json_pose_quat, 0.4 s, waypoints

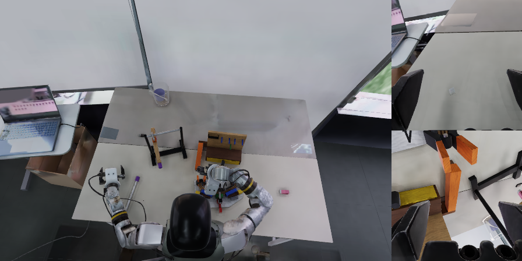R 288 -49 159, 42 35 -84, -1 93 38, 67. L 319 406 63, 90 32 -30, 26 -94 -22, 81. Camera -90 -17 1136, 51 2 -86, 4 -100 0
{"right": {"position": [0.288, -0.049, 0.159], "rotation": [0.212, 0.036, 0.958, 0.189], "gripper": 0.067}, "left": {"position": [0.319, 0.406, 0.063], "rotation": [0.169, -0.806, -0.044, -0.565], "gripper": 0.081}}

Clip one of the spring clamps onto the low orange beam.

{"right": {"position": [0.279, -0.018, 0.156], "rotation": [0.260, -0.034, 0.965, 0.007], "gripper": 0.066}}
